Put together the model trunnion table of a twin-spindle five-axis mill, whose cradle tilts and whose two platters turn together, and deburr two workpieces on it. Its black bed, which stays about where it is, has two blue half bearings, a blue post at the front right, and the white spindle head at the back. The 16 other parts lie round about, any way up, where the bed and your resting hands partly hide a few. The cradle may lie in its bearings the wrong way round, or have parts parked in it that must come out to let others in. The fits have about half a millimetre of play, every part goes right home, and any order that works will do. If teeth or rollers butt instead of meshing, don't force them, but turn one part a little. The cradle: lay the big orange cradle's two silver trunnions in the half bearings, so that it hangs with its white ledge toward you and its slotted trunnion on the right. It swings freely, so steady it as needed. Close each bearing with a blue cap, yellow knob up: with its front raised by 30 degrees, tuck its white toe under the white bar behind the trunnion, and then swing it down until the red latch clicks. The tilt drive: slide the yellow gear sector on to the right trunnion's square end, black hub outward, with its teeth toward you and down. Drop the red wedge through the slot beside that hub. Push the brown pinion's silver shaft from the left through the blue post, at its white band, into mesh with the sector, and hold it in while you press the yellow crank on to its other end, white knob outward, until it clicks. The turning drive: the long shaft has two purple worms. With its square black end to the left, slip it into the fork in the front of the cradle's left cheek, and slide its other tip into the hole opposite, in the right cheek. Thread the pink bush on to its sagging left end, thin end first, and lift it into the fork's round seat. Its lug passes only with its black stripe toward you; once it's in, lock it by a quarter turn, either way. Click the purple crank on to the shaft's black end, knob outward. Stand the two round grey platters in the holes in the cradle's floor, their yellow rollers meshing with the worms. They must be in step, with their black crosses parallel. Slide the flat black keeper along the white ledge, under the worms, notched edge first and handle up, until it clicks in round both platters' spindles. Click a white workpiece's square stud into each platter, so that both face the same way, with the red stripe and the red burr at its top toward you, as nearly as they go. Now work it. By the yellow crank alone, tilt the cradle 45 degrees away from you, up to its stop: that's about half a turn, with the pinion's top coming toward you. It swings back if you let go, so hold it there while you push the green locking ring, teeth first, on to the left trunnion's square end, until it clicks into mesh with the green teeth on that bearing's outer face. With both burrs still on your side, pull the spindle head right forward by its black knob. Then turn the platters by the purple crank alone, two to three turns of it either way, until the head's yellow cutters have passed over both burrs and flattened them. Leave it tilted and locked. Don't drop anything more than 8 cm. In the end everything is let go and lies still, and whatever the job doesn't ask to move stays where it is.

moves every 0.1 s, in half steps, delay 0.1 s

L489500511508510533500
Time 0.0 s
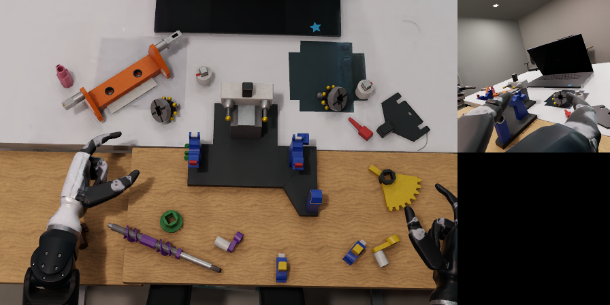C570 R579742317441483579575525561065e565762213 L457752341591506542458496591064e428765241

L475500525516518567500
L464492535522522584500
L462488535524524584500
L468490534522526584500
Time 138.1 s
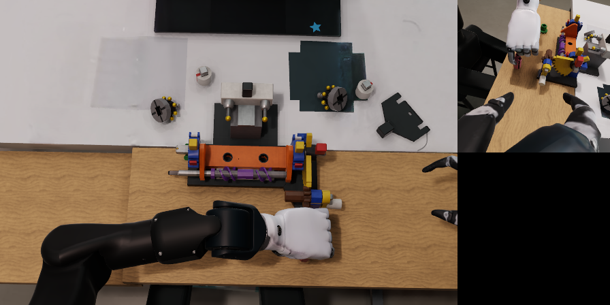C570 R580732318418557493483487598059e619716237 L535769302502600497600498492022e446733293

L502496502
hold
L504496500
hold
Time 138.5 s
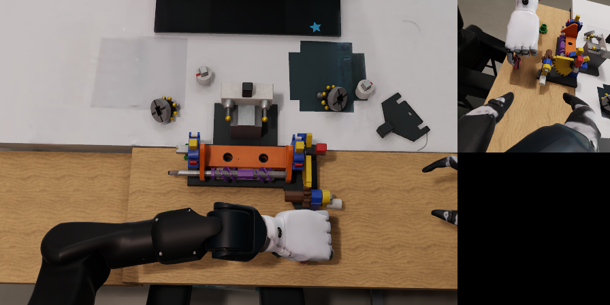C570 R580732318418557493483487598059e619716237 L535769302502600497600498492022e446732293

hold
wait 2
L500504500502522498490
L500508500504542498490
L495514509504532502490e505452528
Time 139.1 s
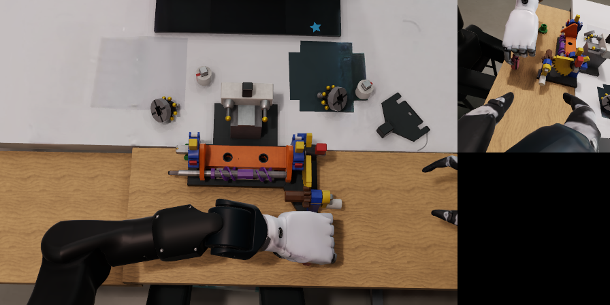C570 R580732318418557493483487598059e619716237 L536768300505600497598495481022e446730294

L493516511504516503490e503456526
L493512507504508503490
L495506505
L494504503
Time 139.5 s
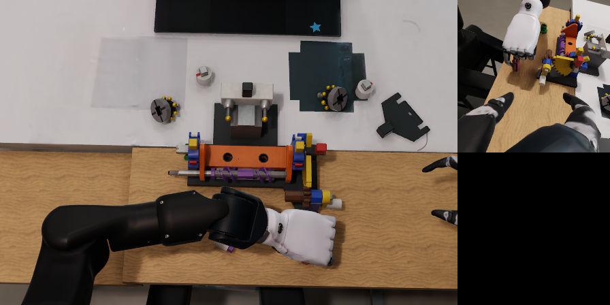C570 R580732318418557493483487598059e619716237 L536770301505600499595495470022e447724298

L494504503
L496504500
L496504500
L496504500
L496504500
L496502500
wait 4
L500500500500500502523
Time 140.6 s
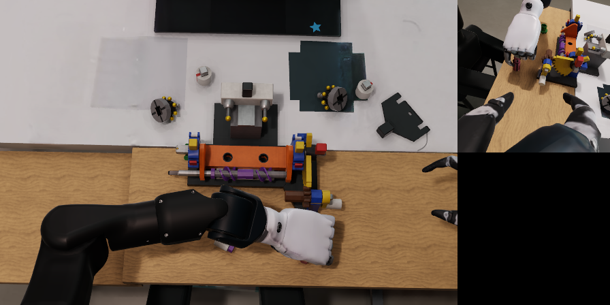C570 R580732318418557493483487598059e619716237 L536770302505600499595495470022e446724298

L500500500500500502523
L500502500500500500514
L504498500500500498505
L502498500
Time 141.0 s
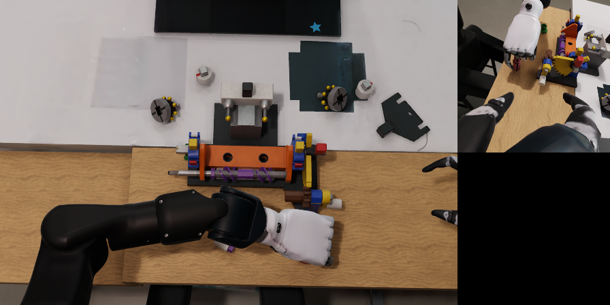C570 R580732318418557493483487598059e619716237 L535771302503600499595497469034e446724298

hold
hold
R485500490512512468482 L504472500
R467500480525526437482 L508446499
R448490456541516426489 L508428503502498498500
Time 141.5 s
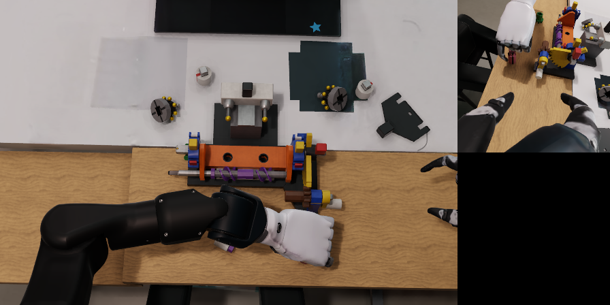C570 R579733319426568502489485598050e620716234 L535769301503600498595497469034e446723298

R441494449551506423500 L507426505503496496500e493432529
R433496446556496429500 L455442510500476470500e406480503
R427502446555490435500 L404456520502458447500
R428504450555482441500 L357480519494444436500
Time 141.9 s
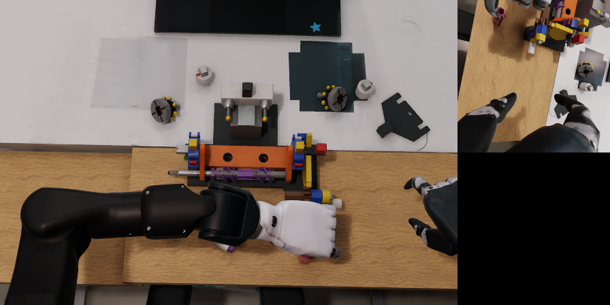C570 R569731312472589537479456588044e623714226 L533754302519598501596482479034e437718299

R428508450552474445500e471568473 L346494511490440433500
R434512454550468450500e471564463 L345494505489440429500
R440518457549464454500 L345498505489440429500
R445518460547454454500 L348500506487438429500
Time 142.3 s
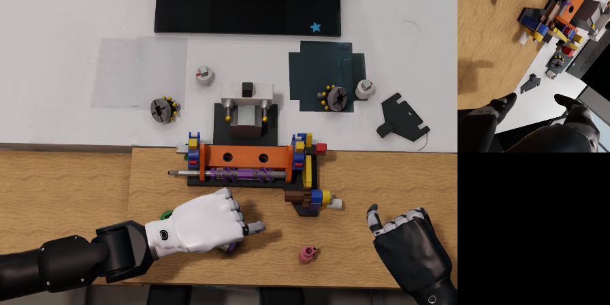C570 R557730304498571570443441558044e620722221 L507747307562577515576436514034e404734277

R451518462545450454500 L350502506488438431500
R462526470543450453500 L405510499489462461500
R469536474543450453500 L463520494491486491500
R473556479539452457500 L492508499
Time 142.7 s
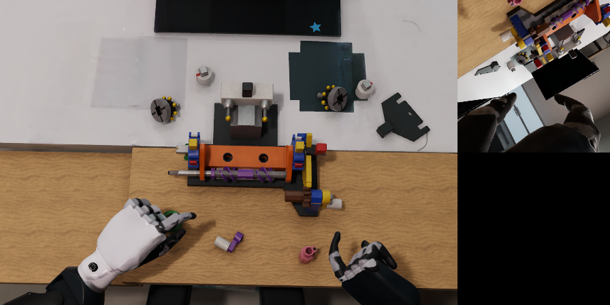C570 R547732297487544589412453510044e619723218 L485745309579551534539416537034e392743252

R476572483533454460500
R483600490528458464500 Le503506494
R483616494525458471500 Le503506494
R484630500519462474500
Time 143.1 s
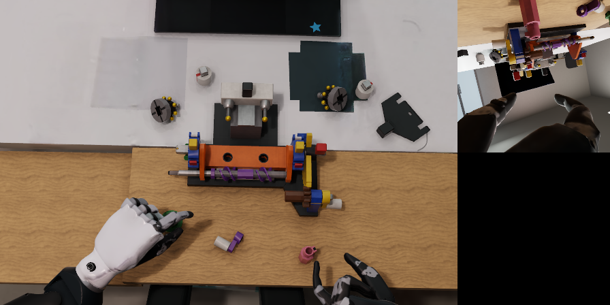C570 R542749293467528590406482471044e618726220 L484745310578552535539416537034e391743251

R482626502517464474500 L504502498
R476582521510478485500
R473540540503492496500e460538539
R478506531e473524523
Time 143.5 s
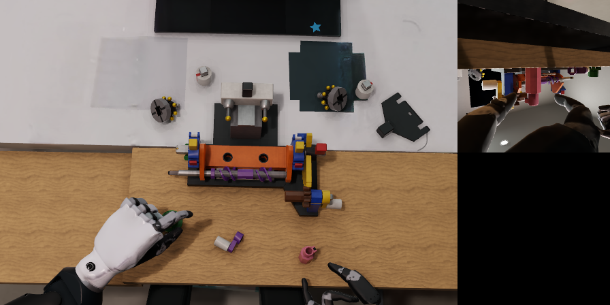C570 R540770293453527584412499452044e611733226 L484745310578552534539416538035e391743251

R488498516
R496500502
hold
hold
